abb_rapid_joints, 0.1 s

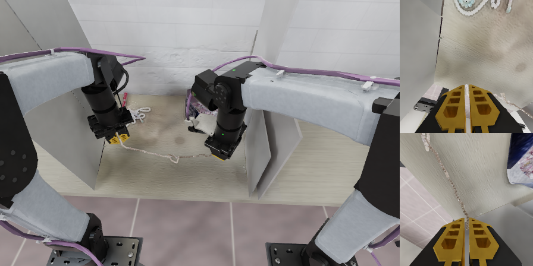R joints 43 100 79 -66 0 -17, 238 -41 106, 3 2 -100, 87 -50 2, 3. L joints -2 93 68 -67 0 -32, 276 251 98, -2 0 -100, 50 -87 -1, 3. Camera -70 17 583, 61 1 -79, 3 -100 2
T_ROB_R: MoveAbsJ [43.0,100.1,78.5,-66.4,0.3,-17.0], vmax, fine, tool0;
T_ROB_R: g_MoveTo 2.9;
T_ROB_L: MoveAbsJ [-1.7,92.9,68.4,-66.6,0.0,-31.7], vmax, fine, tool0;
T_ROB_L: g_MoveTo 2.9;

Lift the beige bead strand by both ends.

T_ROB_R: MoveAbsJ [44.4,103.4,73.7,-59.7,0.3,-15.4], vmax, fine, tool0;
T_ROB_R: g_MoveTo 0.0;
T_ROB_L: MoveAbsJ [-2.6,95.4,64.4,-58.1,-0.3,-33.1], vmax, fine, tool0;
T_ROB_L: g_MoveTo 0.0;
